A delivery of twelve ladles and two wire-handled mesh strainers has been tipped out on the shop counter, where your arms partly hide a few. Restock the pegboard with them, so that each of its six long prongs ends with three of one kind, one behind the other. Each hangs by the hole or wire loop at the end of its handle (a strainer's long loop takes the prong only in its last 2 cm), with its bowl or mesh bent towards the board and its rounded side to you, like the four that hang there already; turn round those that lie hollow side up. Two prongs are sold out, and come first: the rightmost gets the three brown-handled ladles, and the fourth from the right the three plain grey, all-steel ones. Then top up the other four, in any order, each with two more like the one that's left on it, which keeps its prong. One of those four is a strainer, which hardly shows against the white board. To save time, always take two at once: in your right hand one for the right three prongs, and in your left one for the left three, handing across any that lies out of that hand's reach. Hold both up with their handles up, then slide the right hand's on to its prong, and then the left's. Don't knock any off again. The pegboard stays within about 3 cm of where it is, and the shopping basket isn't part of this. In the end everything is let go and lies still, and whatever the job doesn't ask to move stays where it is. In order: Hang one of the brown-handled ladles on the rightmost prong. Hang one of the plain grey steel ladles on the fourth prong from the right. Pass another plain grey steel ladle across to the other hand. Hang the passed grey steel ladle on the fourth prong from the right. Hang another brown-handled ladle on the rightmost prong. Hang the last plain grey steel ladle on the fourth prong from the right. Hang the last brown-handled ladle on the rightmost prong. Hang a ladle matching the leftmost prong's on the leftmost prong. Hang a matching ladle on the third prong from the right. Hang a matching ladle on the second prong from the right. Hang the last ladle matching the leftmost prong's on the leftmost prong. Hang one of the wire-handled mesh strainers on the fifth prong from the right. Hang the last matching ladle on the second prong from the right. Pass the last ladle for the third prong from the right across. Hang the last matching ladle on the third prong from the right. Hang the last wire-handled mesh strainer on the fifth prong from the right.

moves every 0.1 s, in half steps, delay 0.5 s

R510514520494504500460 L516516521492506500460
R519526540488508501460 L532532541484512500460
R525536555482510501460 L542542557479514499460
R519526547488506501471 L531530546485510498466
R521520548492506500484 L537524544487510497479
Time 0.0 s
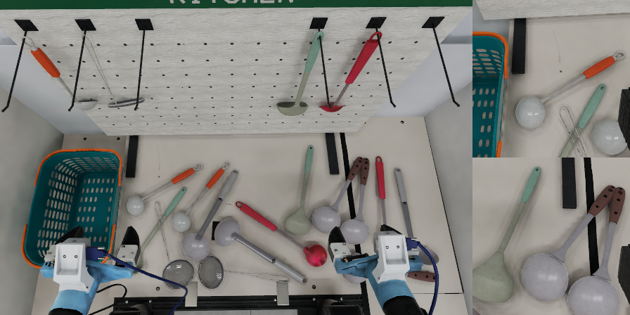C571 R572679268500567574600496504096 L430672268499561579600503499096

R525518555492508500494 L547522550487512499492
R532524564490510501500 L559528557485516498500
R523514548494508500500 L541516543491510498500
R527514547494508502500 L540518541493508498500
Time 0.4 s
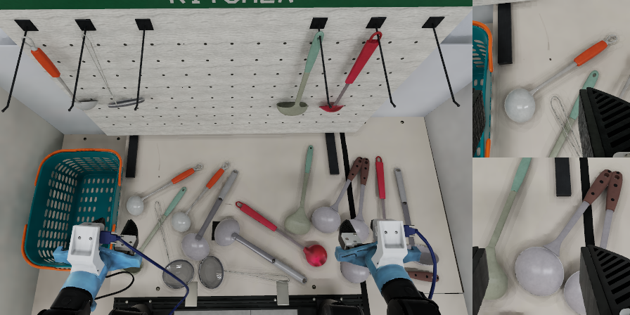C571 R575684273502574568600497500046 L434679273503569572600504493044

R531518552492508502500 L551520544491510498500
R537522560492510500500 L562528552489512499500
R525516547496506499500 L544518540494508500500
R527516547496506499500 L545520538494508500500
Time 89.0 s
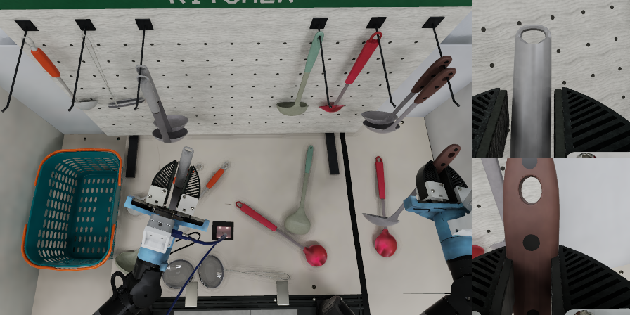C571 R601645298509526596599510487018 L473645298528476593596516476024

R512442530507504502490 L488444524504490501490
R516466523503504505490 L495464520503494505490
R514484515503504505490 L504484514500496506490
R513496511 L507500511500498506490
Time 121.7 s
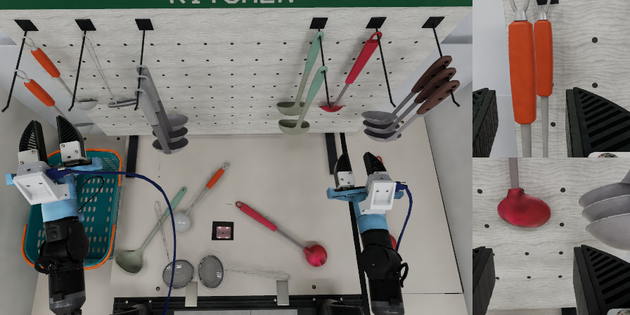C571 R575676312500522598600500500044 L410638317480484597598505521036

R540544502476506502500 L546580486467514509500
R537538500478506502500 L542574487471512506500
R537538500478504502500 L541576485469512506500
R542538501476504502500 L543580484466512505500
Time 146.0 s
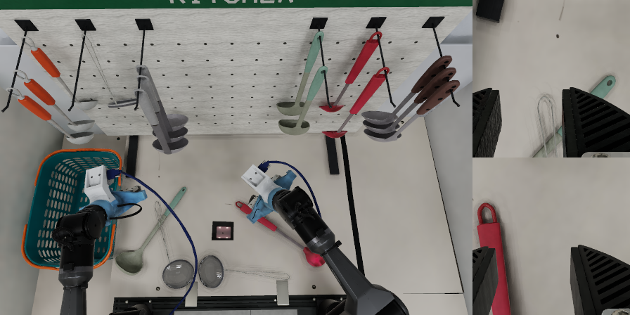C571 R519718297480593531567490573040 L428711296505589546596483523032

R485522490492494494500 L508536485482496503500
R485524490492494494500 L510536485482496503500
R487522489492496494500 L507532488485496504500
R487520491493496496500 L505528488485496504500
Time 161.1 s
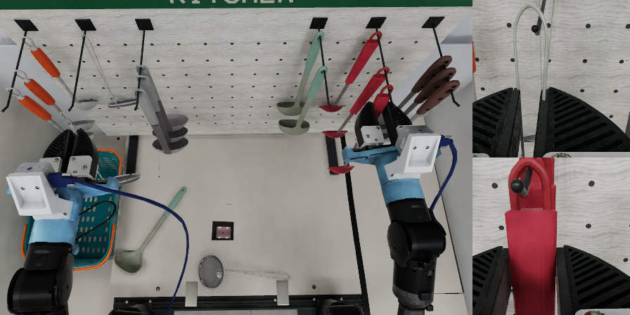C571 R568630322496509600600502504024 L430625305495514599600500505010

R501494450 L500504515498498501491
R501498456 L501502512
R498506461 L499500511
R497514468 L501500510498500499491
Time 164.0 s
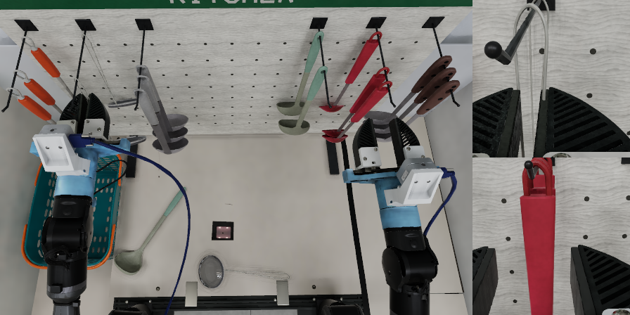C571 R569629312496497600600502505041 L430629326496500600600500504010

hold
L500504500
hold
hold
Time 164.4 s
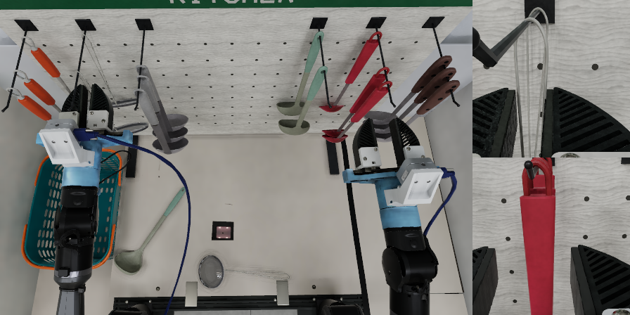C571 R569629312496497600600502504041 L430629330496492600600499504022

L500502471
L501502444
L501502425
L501498419
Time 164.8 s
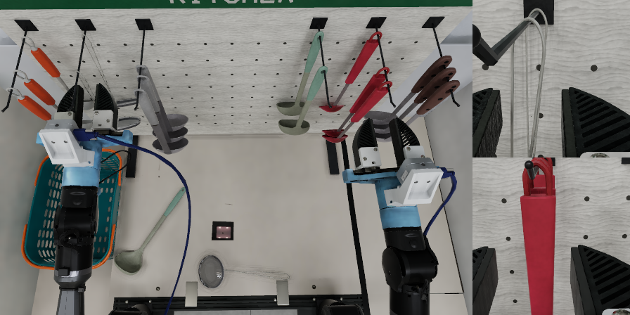C571 R568629312496497600600502505041 L430629331497492600600499503031

L510528444490500503506
L521560470479502506506
L526582489471504508500
L524594496467504509500
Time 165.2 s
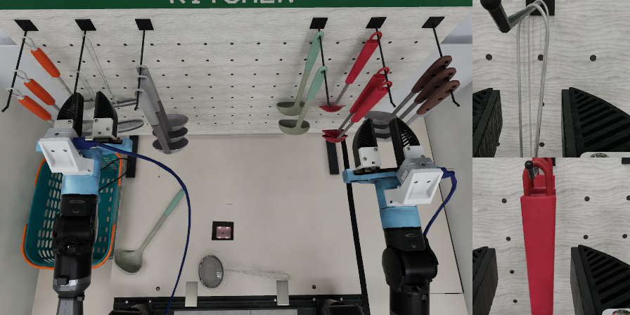C571 R568629312495497600600502505041 L430630326497493600600499503031

L523594494466504511500
L523582492470506510500
L522582490470506510500
L524586489468506513500
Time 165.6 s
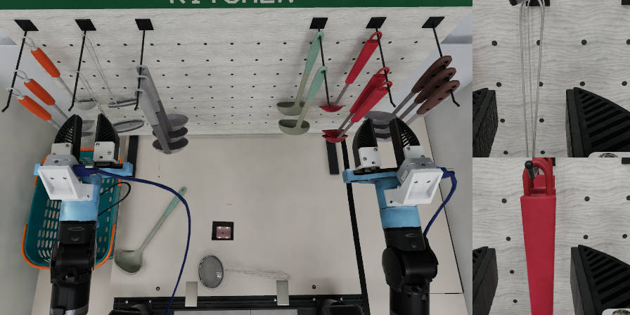C571 R568629312495497600600502505041 L432634316498496600600501502036

L522580490470506510500
L520584488470506510500
L520588488468508513500
L520586488470508512500
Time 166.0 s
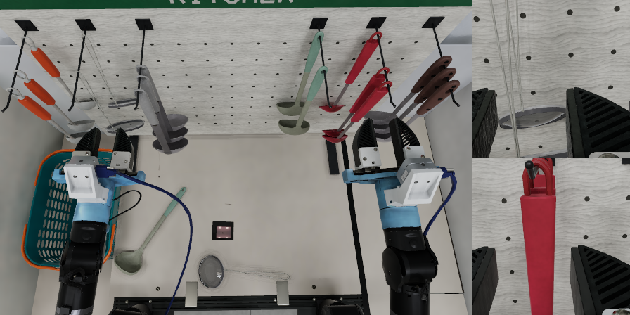C571 R568629312495497600600502505041 L435648315500514599600507499037

L521588486470508510500
L521592486468508511500
L522590488468508511500
L521594486468510511500
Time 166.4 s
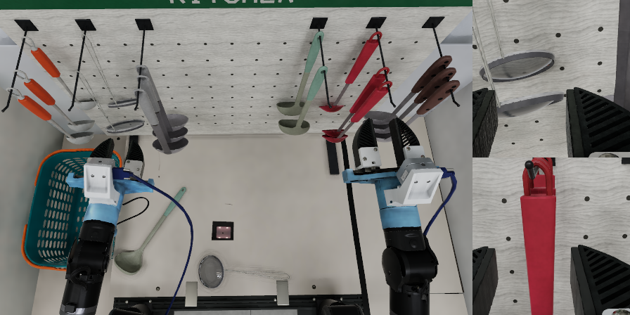C571 R568629312495497600600502505041 L438661314502529596599512495037

L522596482468510511500
L522594482468510511500
L521594478468510511500
L520594476466510511500
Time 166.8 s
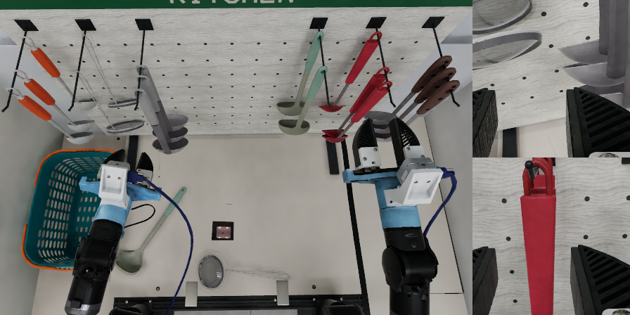C571 R568629312495497600600502505041 L441673311503543590598517488037

L518590476468510511500
L520590474468510511500
L519594472466512511500
L517586473468512511500
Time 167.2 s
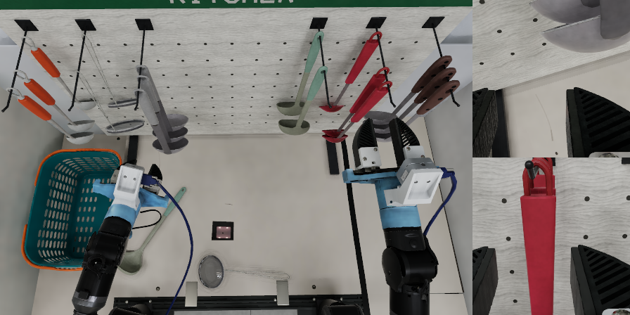C571 R568629312495497600600502505041 L444687308505557582596520480037

L517588471466512511500
L516590469464512512500
L515578471470510510500
L514576475468510511500
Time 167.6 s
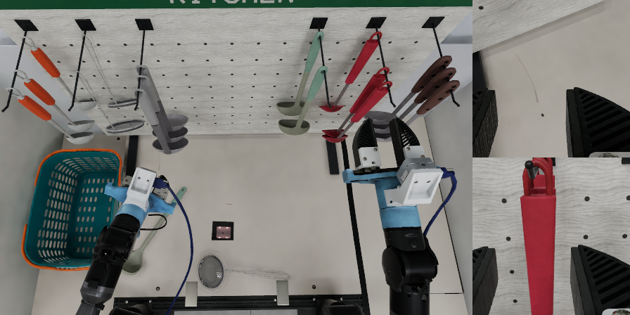C571 R568629312495497600600502505041 L446700305505570572593522472037

L513572478470510510500
L511566480469510508500
L510546485477508506500
L508536492481506505500
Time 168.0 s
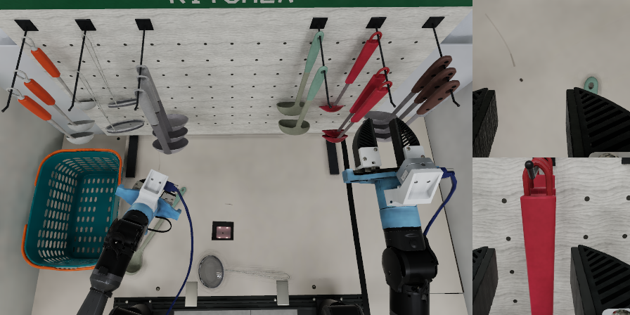C571 R568629312495497600600502505041 L448713301505581559590522463037

L508528500485504504500
L509524502485504504500
L508522500486504504500
L506520500486504504500
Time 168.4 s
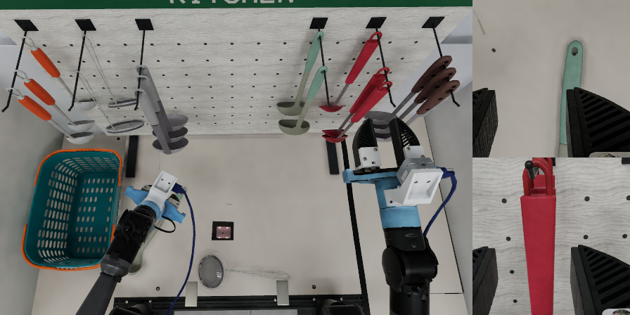C571 R568629312495497600600502505041 L449724298503589546587520456037

L506518500488504501500
L506518498488504501500
L506518498488504503500
L503512497490502503500
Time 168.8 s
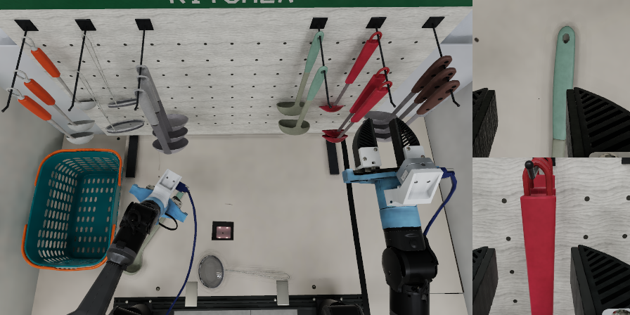C571 R568629312495497600600502505041 L450729298502592539586518453037

L501506498492500502500
hold
hold
hold
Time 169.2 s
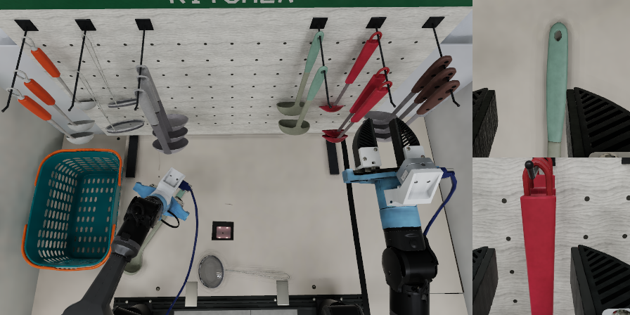C571 R568629312495497600600502505041 L451732299502594534585516450037

hold
hold
hold
hold
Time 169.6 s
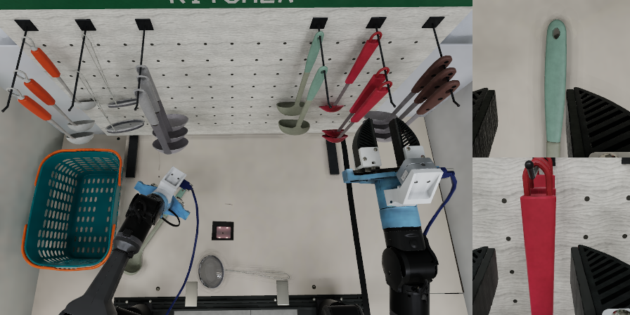C571 R568629312495497600600502505041 L451733299501595532585516449037

L491526484485502500500
L483550469471502500500
L484544471475502500500
L480548466471500500500
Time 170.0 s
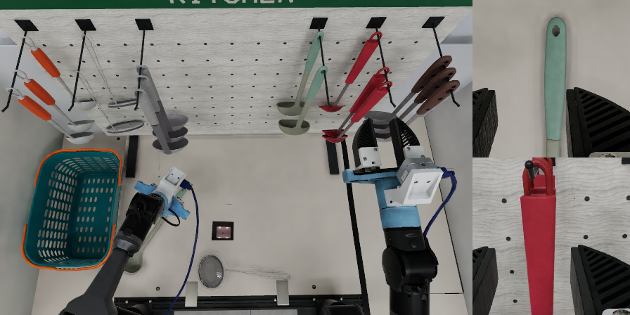C571 R568629312495497600600502505041 L451733298501595530585516449037

L480550466471500500500
L483546467473502501500
L487544476482502501500
L491540484487500499500
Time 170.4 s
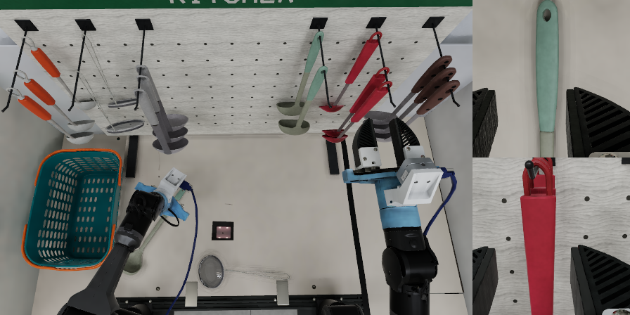C571 R568629312495497600600502505041 L450738296501598522584511447037

L494536487492500500500
L495534491
L497530495
L497528497
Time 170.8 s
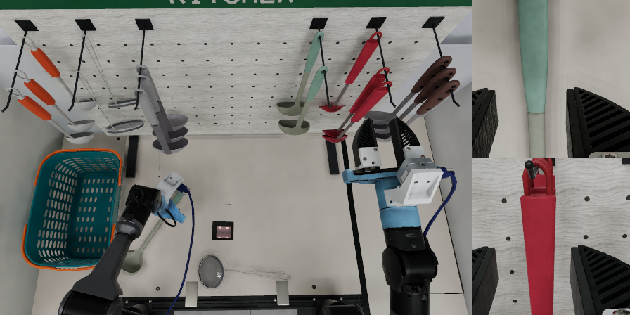C571 R568629312495497600600502505041 L447745291501600507584503446037

L497526497
L497524497
L499524496
L499524496
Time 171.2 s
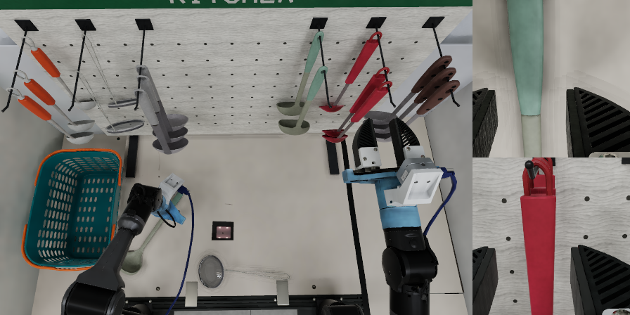C571 R568629312495497600600502505041 L446750290501600502584500446037

L499520496
L499514496
L497510495
L497508495
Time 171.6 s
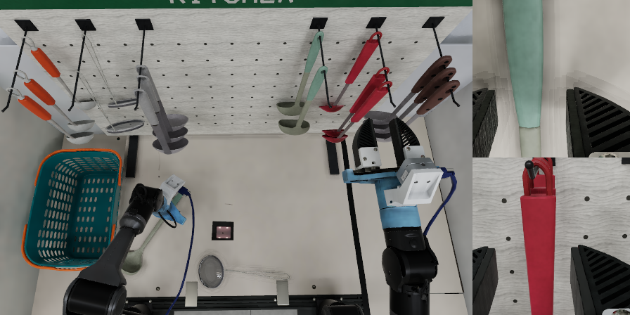C571 R568629312495497600600502505041 L446753290501600503584500446037

L498508494
L498508494
L498508494
L498506494
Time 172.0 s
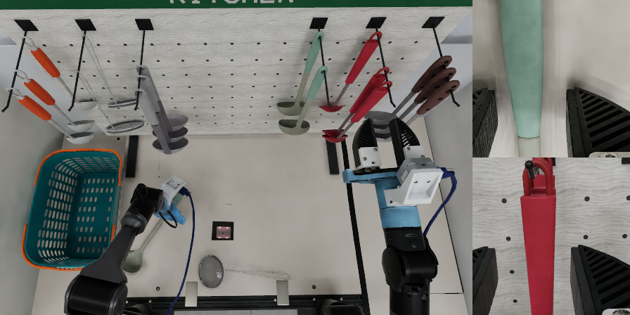C571 R568629312495497600600502505041 L446755290501600503584500446037

L499506496
L499506496
L499506496
L499506496
L499506496
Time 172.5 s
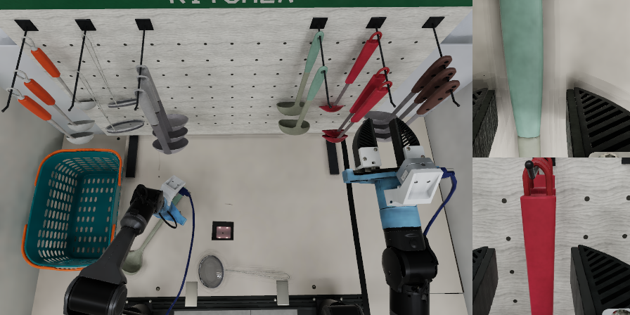C571 R568629312495497600600502505041 L446755290501600504584501446037

L499506496
L499506496
L499504496
L499502496
L499502496496500499463
L499502496496500499463
L497502497496500501477
L495502497499500502484
L495502497499500502484
L495502497499500502484
L495472497
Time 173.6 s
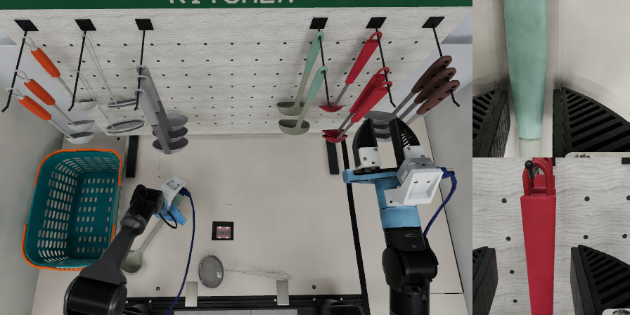C571 R568629312495497600600502505041 L447755290502600503584500446020

L497442497
L498418499
L499400504
L502422508506500498490
L502450506
L502470506
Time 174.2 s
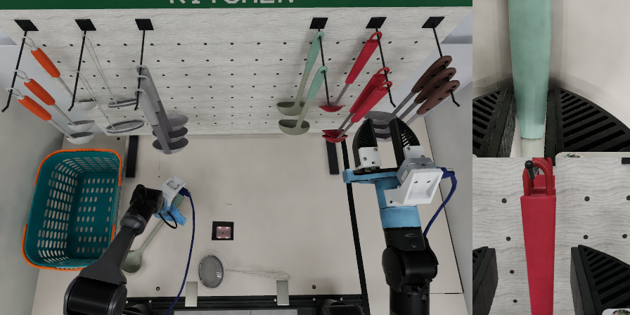C571 R568629312495497600600502505041 L447754289502600502584499446017

L502476506
L503476510506500498490
L503476510508500498490
L502480508506500498490
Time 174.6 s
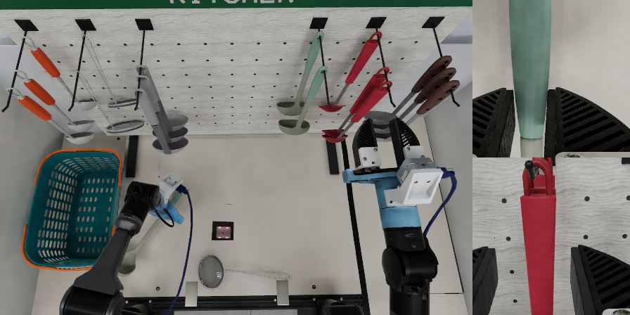C571 R568629312495497600600502505041 L446745289501600500584499446017

L501488504
L501494502
hold
hold
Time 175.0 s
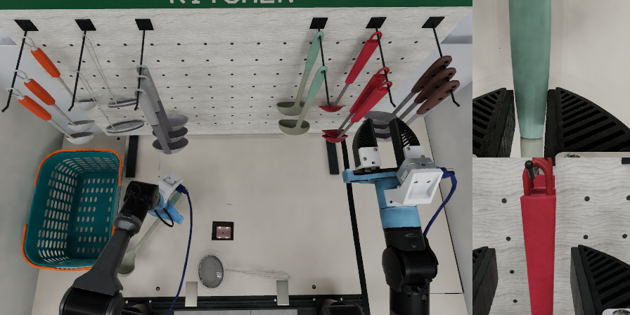C571 R568629312495497600600502505041 L446743289501600500584499446017

hold
hold
R489498490498494507506 L526484489504498491490
R477496483496490516506 L550470478507496479490
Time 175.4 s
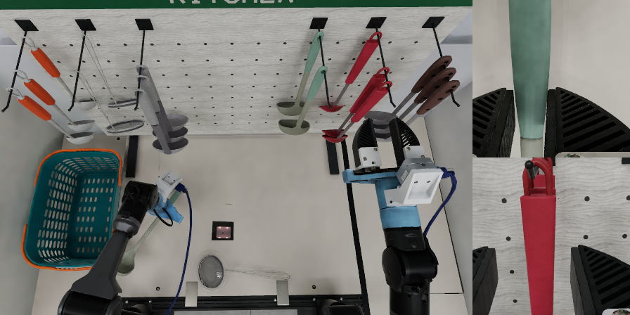C571 R568629312495497600600502505041 L446741289502600502584500446017

R469494477493486521500 L563462471507494473490
R466490474494484522500 L573460470504494470490
R464488473494482524500 L575458471504494470490
R464488473496482522500 L572458474504494470490
R466488472496482522500 L570454477502492470490
R466488472496482522500 L569448479502492468490
R467488471494484522500 L570446481502492468490
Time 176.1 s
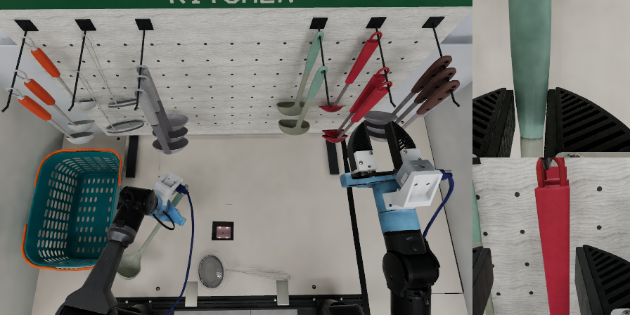C571 R565629310491500600599509509046 L452735287511599507585494448017

R467488471493484521500 L569438486504492468490
R467488471494484522500 L568432490504492468490
R466488472494482522500 L566428492504494468490
R478488481498488517500 L548450493502496477490
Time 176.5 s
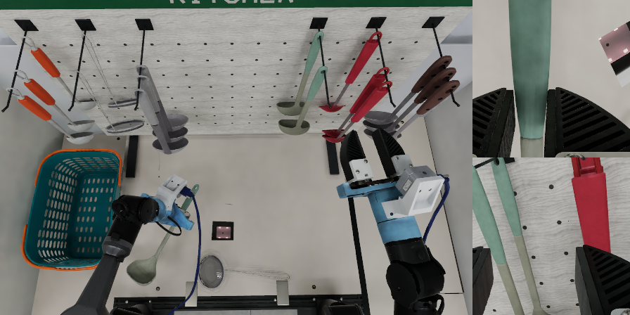C571 R559628306481502598596523518046 L463727285527596512585483450017

R478488481498488515500 L547450491500496477490
R475488478496486518500 L549442491500496475490
R470490475495484518500 L558430491500494471490
R467486471495482520500 L559420490502494468490
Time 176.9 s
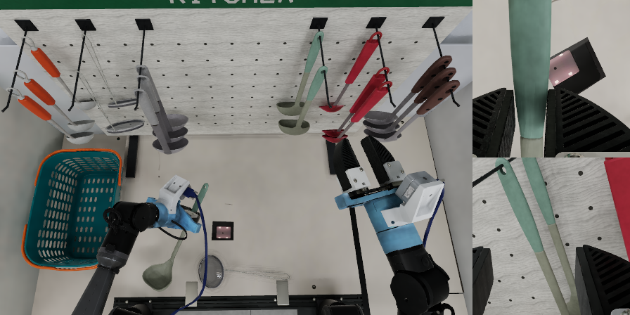C571 R554628302472504596591534525046 L472717283541590516583470453017

R467484471495482520500 L559418488501496467490
R467484471496480522500 L557418487501496467490
R467484471496480522500 L556418485499498467490
R467484470495480520500 L554416485499498467490
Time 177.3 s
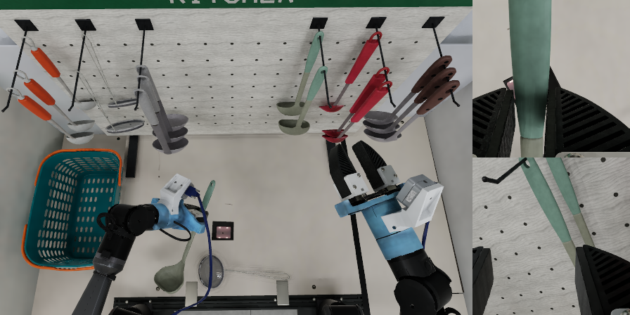C571 R550627299465503594585544530046 L479708282552584518580461454017

R466486472495480520500 L552414486499498467490
R467486471495480520500 L550412485499498467490
R469486471495480520500 L547412483497498466490
R469488471493480521500 L545412484497498466490
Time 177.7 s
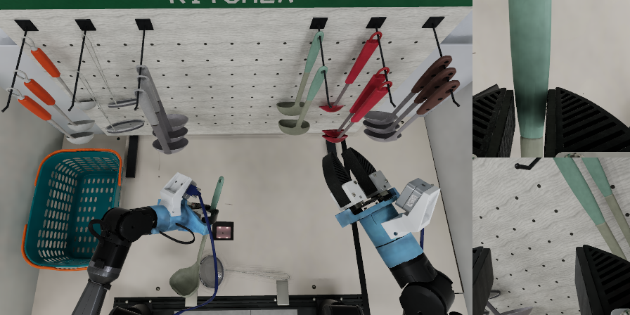C571 R545626295456502590575555535046 L487696281564574522574449456017

R470490473493480521500 L545410482497498466490
R470490475493480521500 L543408482497498466490
R472492474492480523500 L541406485498498463490
R472492474492480523500 L538404486498498463490
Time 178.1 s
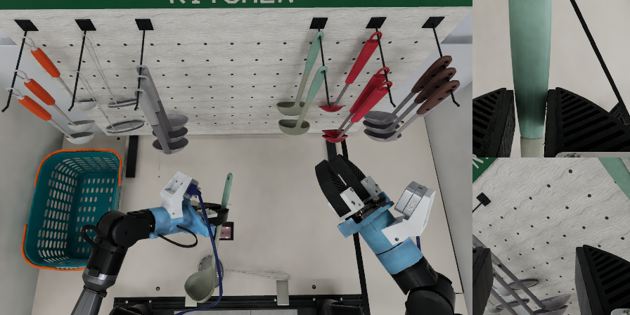C571 R540624291447500585565565541046 L495682280575562523565438456017

R474490474492478523500 L536402488498498463490
R474490474491478521500 L534402487496498464490
R476490473491478521500 L532402487496498462490
R476490473491478521500 L530400488496498462490
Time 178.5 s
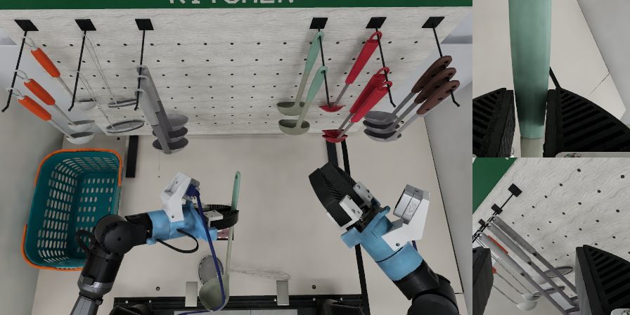C571 R536622286439496579553572544046 L501669276584549523554428457017

R479490475491478521500 L526402489496498462490
R481490474494478522500 L524400489496498462490
R482488472494478522500 L522400490494498462490
R483488474493480521500 L520406490494500464490
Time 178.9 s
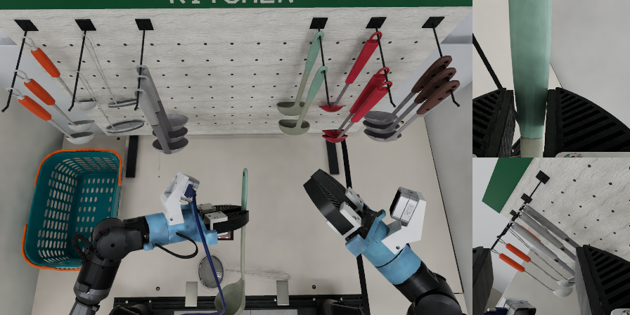C571 R532620282432492572539580546046 L506655274591534523541419457017

R488490480495484514500 L515432496495500474490
R491492482497486513500 L512444499496500478490
R491494484497488511500 L513452503495498481490
R492494486497488511500 L514454505493498481490
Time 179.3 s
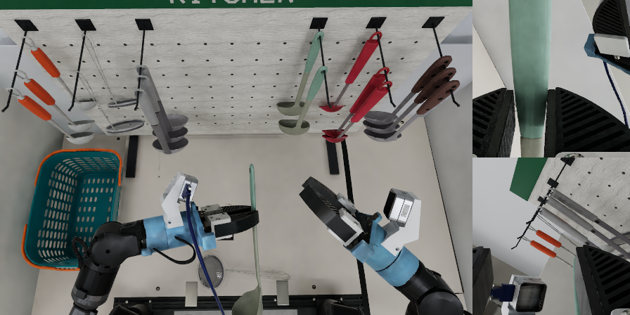C571 R529619278425487565525585546046 L510641272596517522525413458017

R494494487498490509500 L512460507493498481490
R495494489498490509500 L510466508493500483490
R497496490498492509500 L509474510492500486490
R497496490498492507500 L509476510495500489490
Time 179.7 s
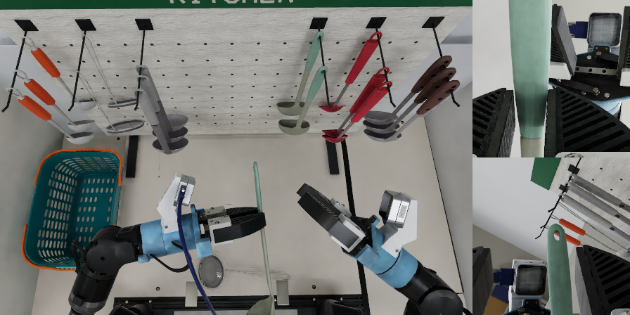C571 R527617275422483560515588545046 L512629269598505522514411457017

R498496492498494507500 L509476510495498489490
R495494491498494507500 L509476510495498489490
R496496493498494507500 L508478508493498489490
R498496494499494504500 L507484511494500491490
